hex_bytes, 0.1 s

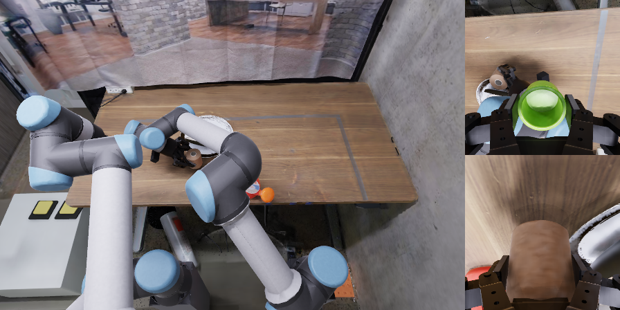R -179 989 654, 71 71 2, -3 0 100, 57. L -367 684 485, 15 93 33, -99 13 8, 44. Camera 1054, 0 83 56, 100 1 0

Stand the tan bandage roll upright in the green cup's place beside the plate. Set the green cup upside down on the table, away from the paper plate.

80B80180B800800800CD0800800800800800800F35
